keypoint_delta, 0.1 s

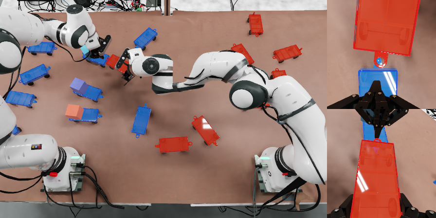R -218 966 598, -46 76 46, 49 -22 85, 76. L -381 982 691, 1 100 0, -39 1 -92, 0. Camera 1041, -1 94 34, 100 1 0

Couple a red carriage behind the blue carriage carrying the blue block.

R499511506520493533484513464 L499509500497500494500500502
